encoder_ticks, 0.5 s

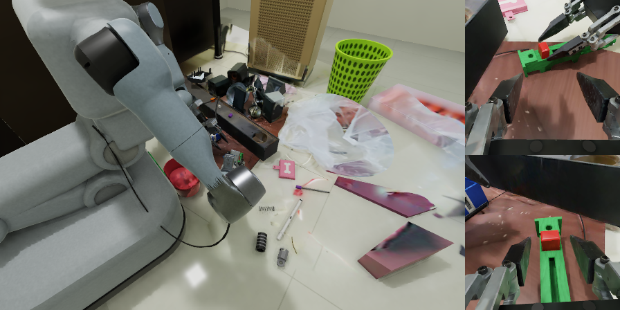R joints -44 46 -56 78 45 24 16, 394 -98 59, 71 53 -47, 59 -81 -2, 45. L joints -5 -59 112 -85 -65 -24 -6, 369 -15 105, 24 -76 -60, -95 -31 0, 59. Camera -97 -660 893, 43 53 -74, 77 -63 0
1547,2568,1409,2940,2565,2325,2224,45,1989,1379,3320,1082,1303,1773,1978,59

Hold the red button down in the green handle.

1585,2513,1401,3061,2612,2114,2255,46,1989,1379,3320,1082,1303,1773,1978,60
